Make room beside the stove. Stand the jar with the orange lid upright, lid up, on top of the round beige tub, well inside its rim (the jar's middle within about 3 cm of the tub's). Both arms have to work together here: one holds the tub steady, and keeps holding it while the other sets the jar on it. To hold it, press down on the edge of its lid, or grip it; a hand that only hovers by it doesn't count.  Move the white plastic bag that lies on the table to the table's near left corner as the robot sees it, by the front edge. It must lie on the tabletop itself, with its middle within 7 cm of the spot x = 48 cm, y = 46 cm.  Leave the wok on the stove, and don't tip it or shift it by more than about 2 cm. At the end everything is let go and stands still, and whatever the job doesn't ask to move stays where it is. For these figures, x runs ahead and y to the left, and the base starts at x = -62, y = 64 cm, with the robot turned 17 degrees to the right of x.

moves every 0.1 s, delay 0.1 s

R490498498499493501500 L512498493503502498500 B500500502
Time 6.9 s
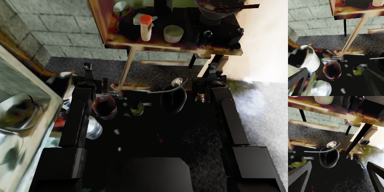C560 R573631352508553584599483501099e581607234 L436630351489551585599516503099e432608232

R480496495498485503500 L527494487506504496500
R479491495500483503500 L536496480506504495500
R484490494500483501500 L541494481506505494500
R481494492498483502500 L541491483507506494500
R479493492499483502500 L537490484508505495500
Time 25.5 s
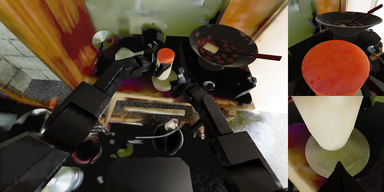C560 R532641353459552575588500548000e579606245 L524612364585525546548501412075e438589281

R501505498 L509510498
R501505498 L509509498
R501505498 L509507498
R501505498 L509503499
R501505498 L509502498499500500526
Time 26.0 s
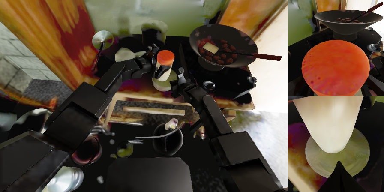C560 R532641353459552575588500548000e579606245 L524615364585525546548501412075e439589281

R501505498 L509502499499500500526
R501505498 L510502497499501500520
R501505498 L509504497
R501505498 L505505498
R501505498 L501505499
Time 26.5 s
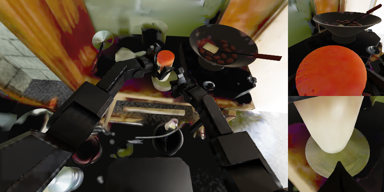C560 R532641353459552575588500548000e579606245 L527614364586524546547501412099e440589282

R501505498 L499506499
R501505498 L499505499
R501505498 L500504499
R501505498 L500502499
R501505498
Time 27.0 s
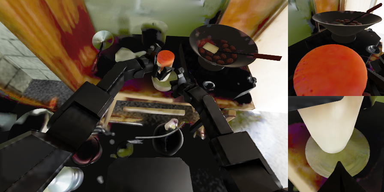C560 R532641353459552575588500548000e579606245 L527615364585525545547501412099e440590281

R501505498
R501505498
R501505498
R501505498
R501505498
R501505498
R501505498
R501505498
R501505498
R501505498 L494500499
R501505498 L487500498
R501502499 L473500493
R500499500 L460499488
L464500493
R500496501 L466498503500496501500
R500493503 L467494508498495501500
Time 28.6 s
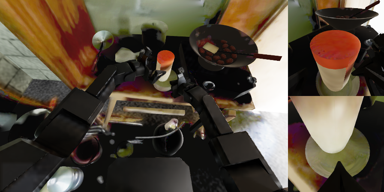C560 R532641353460553575588500548000e578606244 L517616360585527545547500412099e432591277

R500493503 L471494507500496501500
R501486501 L467500515499494503474
R503479499 L469501521497493504474
R504473498 L467499527496492503486
R508472492504500501500 L462499533496490504500
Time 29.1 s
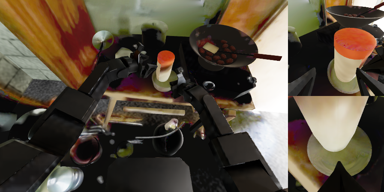C560 R532641351460557572588500548000e578607244 L508615364582530549552497415071e429591276

R514469491505500501500 L460501534496490505500
R517467490506500501500 L461502533496490504500
R519469498507501500500 L469502524497492503500
R520469496506501500500 L469503524497492504500
R519469490506500500500 L467505527495491504500
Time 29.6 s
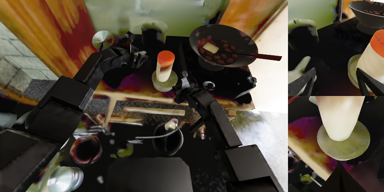C560 R534637342459558570587503549000e581607234 L496614378572539558564496423072e428585283

R523468486507500499500 L464504533495489505500
R525469482506501499500 L467506533495487505500
R524465482506500500500 L470512531493487505500
R519467486506500500500 L480513523494490504500
R515472499507500499500 L484514523494489504500
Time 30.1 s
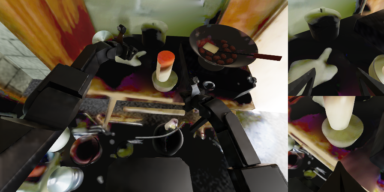C560 R541632329458558570587504549000e586606223 L482618393556550566578495437072e430578290

R508475507507500499500 L482517525493487505500
R507478510506500499500 L486515520493490504500
R506478509506500500500 L486514519493490504500
R506479510506500500500 L483517520493489505500
R506469509505500499500 L484508518493489505500
